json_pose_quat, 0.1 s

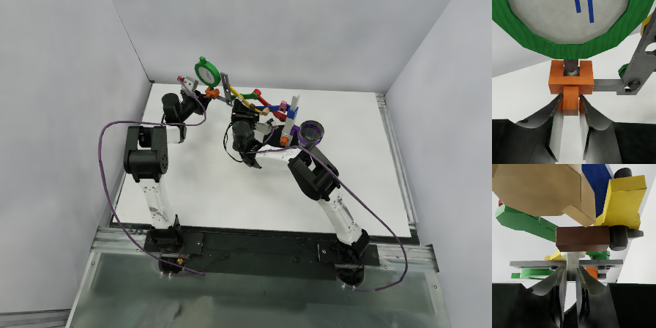R 495 109 186, 100 -7 2, 2 1 -100, 11. L 549 242 156, 87 -49 -4, -49 -87 9, 16. Camera -159 42 930, 47 3 -88, 6 -100 0
{"right": {"position": [0.495, 0.109, 0.186], "rotation": [0.491, -0.474, 0.516, -0.518], "gripper": 0.011}, "left": {"position": [0.549, 0.242, 0.156], "rotation": [0.207, 0.706, -0.153, 0.660], "gripper": 0.016}}

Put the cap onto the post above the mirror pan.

{"right": {"position": [0.495, 0.109, 0.185], "rotation": [0.487, -0.478, 0.515, -0.518], "gripper": 0.000}, "left": {"position": [0.549, 0.242, 0.154], "rotation": [0.208, 0.709, -0.152, 0.656], "gripper": 0.036}}
